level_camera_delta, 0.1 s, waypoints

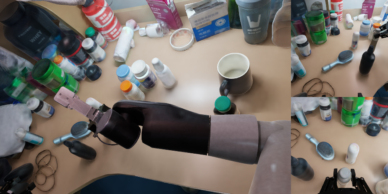R -425 573 289, -69 56 46, 56 0 83, 29. L -668 563 94, 24 57 79, 96 0 -29, 69. Camera 706, -35 81 46, 92 40 0

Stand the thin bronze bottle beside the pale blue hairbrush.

R502502502500501499471
